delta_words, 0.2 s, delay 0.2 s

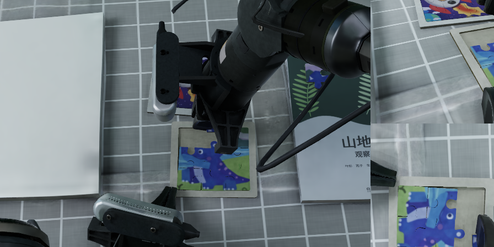R 11 666 327, -31 95 3, 0 -3 100, 6. L -30 698 235, 23 42 88, 96 1 -26, 0. Camera 711, -1 90 43, 100 2 0

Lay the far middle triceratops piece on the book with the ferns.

R right 62 up 8 away 31 ccw 1 tipright 1 close 4 L right 0 tipaway 0
